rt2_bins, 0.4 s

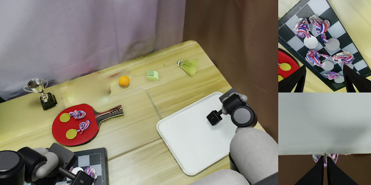R 276 -456 27, 3 -58 -81, 100 4 0, 5. L 255 201 155, 0 1 -100, -64 77 0, 57. Camera 19 72 825, 50 -22 -84, -40 -92 0

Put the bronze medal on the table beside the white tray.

0 129 129 128 128 128 128 255 128 128 128 128 128 128 91
